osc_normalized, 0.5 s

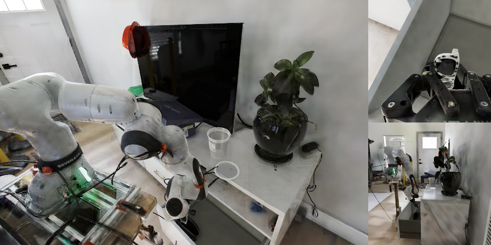R 307 -265 210, 50 19 -85, 12 -98 -15, 43. Camera -203 -629 1168, 73 45 -52, 48 -88 -9

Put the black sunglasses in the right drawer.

[0.001, 0.000, -0.003, 0.000, 0.000, 0.000, 0.94]
